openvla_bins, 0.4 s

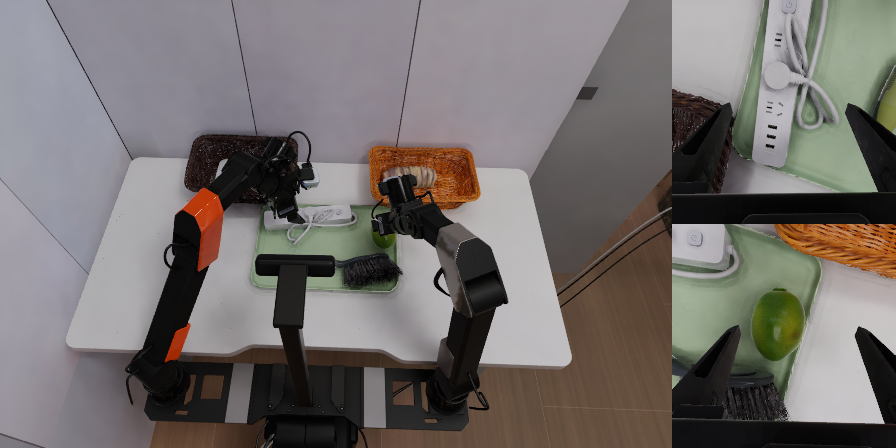R 142 -9 1183, -8 -2 100, 97 -22 8, 94. L -96 -48 1202, 39 29 87, 26 88 -41, 92. Camera 1090, 0 -56 -83

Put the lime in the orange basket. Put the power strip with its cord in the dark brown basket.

122 141 129 125 129 143 250 137 138 135 126 133 143 245
